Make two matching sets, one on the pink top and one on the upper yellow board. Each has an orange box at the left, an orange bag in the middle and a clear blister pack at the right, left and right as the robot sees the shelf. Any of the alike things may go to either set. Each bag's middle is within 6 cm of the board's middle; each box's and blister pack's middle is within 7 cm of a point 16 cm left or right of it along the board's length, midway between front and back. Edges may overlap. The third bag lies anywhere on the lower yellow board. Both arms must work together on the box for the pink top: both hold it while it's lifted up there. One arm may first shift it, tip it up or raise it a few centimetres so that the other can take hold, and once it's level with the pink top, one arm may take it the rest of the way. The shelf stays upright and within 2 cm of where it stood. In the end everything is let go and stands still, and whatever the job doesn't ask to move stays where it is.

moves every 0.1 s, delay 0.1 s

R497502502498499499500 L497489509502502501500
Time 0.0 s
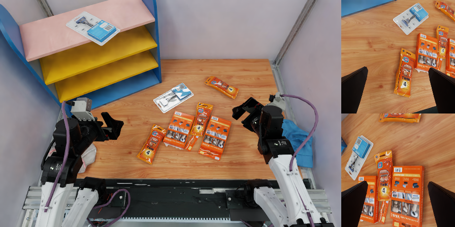C559 R567688366498542591580555476090 L442669348531537588592467482089

R495505505496499498500 L494477519504503502500
R492506507495498498500 L493465527506505502500
R493502506497498498500 L498462523508507502500
R491499511496498496500 L501455523512510503500
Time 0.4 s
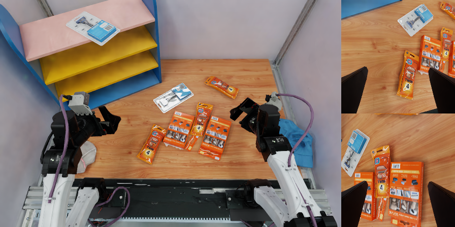C559 R565693366496548588581553475090 L438667353529540587593466485089

R488498517494498495500 L501452523513511504500
R483502522491496493500 L498445528515510504500
R488502517493498494500 L499454524513509504500
R490503515493498493500 L499457524513509504500
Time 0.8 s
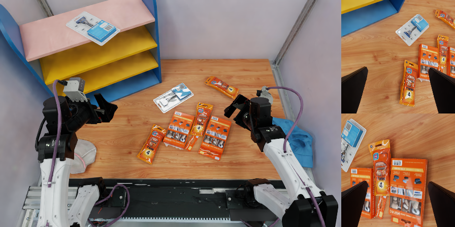C559 R560697371494556582584548474090 L437658361533536587592469478089

R489503516492498492500 L499456525513510504500
R484505521490496492500 L496449530515510505500
R488504516492497493500 L498455524514509504500
R489506514491497492500 L498459525513509505500
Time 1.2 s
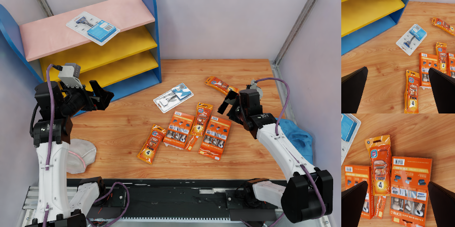C559 R555701375494565575587541472090 L435650369537532587592472472089

R489506514491497492500 L497460525513509505500
R484507520489495491500 L495450530516510506500
R489507515491496492500 L497458523515508505500
R489508512490496492500 L497462524514509505500
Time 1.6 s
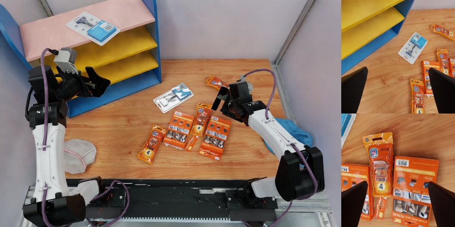C559 R550705380494574567590533472090 L432643379541528587590475465089

R488508512490496491500 L497462525514509505500
R484509517488495491500 L493455533515510506500
R488508513491496492500 L495462525514508505500
R490511510489496492500 L496465525513509506500
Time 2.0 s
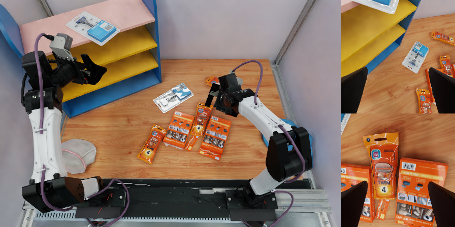C559 R545709385495581558593526472090 L430636388545523586589480459089

R490510509488495491500 L496465525514509506500
R486509515488494491500 L494459531515510506500
R488509510490495491500 L494468525513508505500
R492510503490495492500 L496473521512508505500
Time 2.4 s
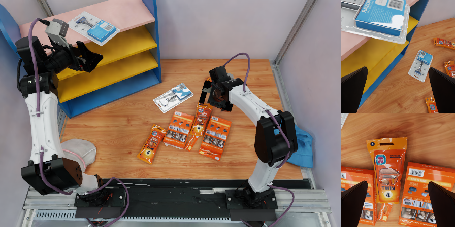C559 R540713391497587549595518474090 L427630397550518585587485452089

R495506501491496492500 L498474516511507505500
R495504505492496493500 L498471515512507505500
R494504505493497493500 L498473514511506505500
R496504501493497493500 L498478510510505504500
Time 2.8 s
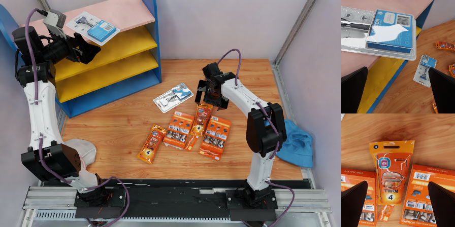C559 R537716393499591541596513475090 L426627404554515583584489447089

R497502499494497494500 L496481511509503504500
R499501499495497494500 L496483509508503504500
R499501500496497494500 L498481507508503504500
R498501501496497495500 L499480506509504504500
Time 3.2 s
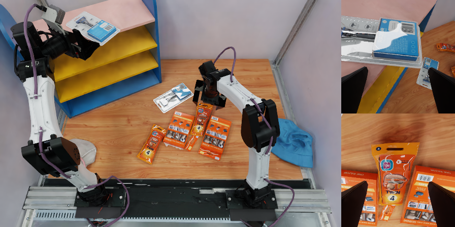C559 R536718394500593536597509476090 L425625408556513582583492445089

R498502501496497495500 L499481505508503504500
R499500500497497495500 L499483504507503503500
R500499498498498495500 L499484501507502503500
R500498497499498496500 L500485499506502503500
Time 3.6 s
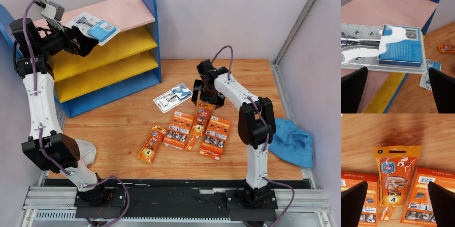C559 R535719395501594534597507477090 L424624410557512582582494444089

R501497498500498496500 L501485498506502503500
R501497499500498496500 L501486498506502503500
R502497499500498496500 L501486497505502502500
R501497500500499497500 L501488498505502502500
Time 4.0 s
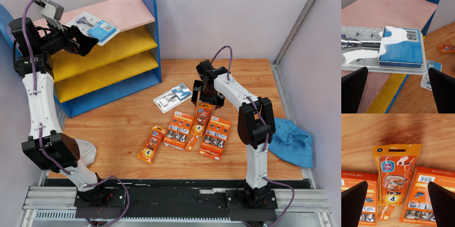C559 R535719394501594533597506477090 L424623410557511581582495443089

R501498500 L500492499503501501500
L500496500
R501501499
hold
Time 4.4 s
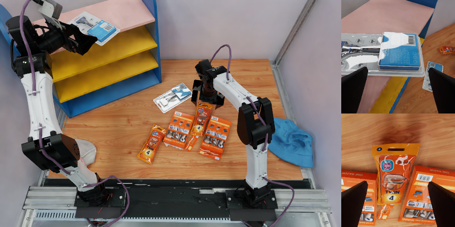C559 R535718394504594533598504478090 L425620409558509581581499442089

L499502500
L500502500
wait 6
R499514505500505500500 L508504510500501500500
R498529508500510500500 L515506519500502500500
R498533510500511500500 L516506522
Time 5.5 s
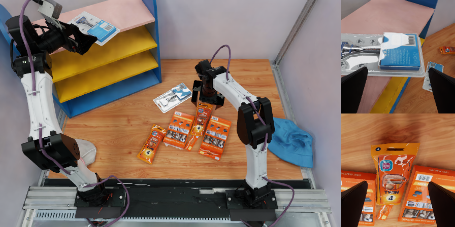C559 R535719394504594533598503478090 L425620409558509581581499442089

R498538510501512501500 L516508521
R499538509503511501500 L513506516501501500500
R500535507503509501500 L508504509
R501533504502507500500 L505508506
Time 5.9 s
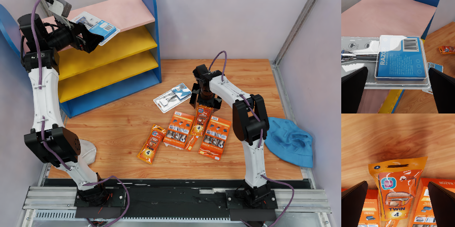C559 R534730396507595531595503470090 L429624415560510579580498440089

R501525503502505500500 L504510505
R501517502502504500500 L504511503
R501511501502503500500 L504503500
R502509500 L505503499
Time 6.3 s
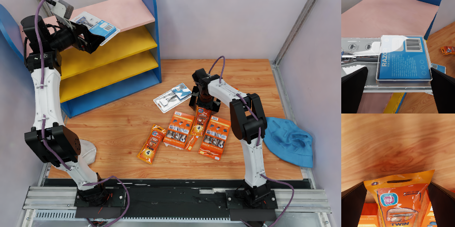C559 R534735398508594532594503467090 L429626417561509579579500439089

R502509498 L505503498
R503509497 L505503498
R503508497 L505501498499499500460
R502507497 L505499498499499500460
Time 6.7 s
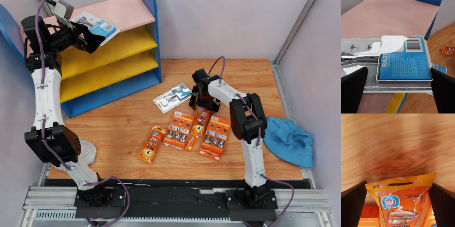C559 R534736398508594533594504467090 L429626417561508579579500439084

R502504498500502500460 L511496503498499500460
R502504498500502500460 L516492508498498499460
R501504497499501500460 L527492517498497499460
R501504496498500501460 L533493525499496499460
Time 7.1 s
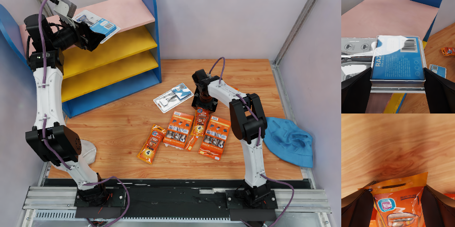C559 R534736398509594534594504466063 L432625418560509579580500440070

R501504496498500501460 L528496524499495499490
R501496496498500501460 L527496526500494499490
R501489496 L526494527500493499490
R501485496 L525493525500493499490
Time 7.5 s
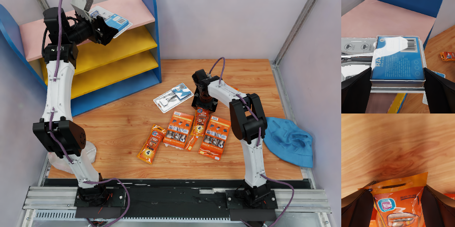C559 R534736398509594534594504465063 L443625426559510580580500441070

R501477496 L529495527500494499490
R501468496 L529496527500493499490
R500467498 L522495521500494499490
R499464501 L516499516500494499490
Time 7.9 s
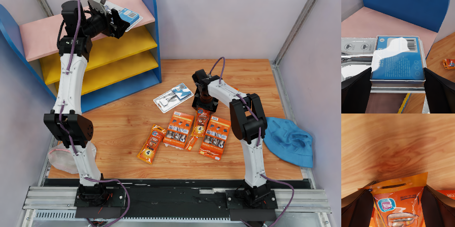C559 R535736397510594531594502465063 L453626434556510582582500443070

R499464502 L509501511500495499490
R499467501 L503502507500496499490
R499469503 L502504506500497499490
R498472503503500502490 L502504505
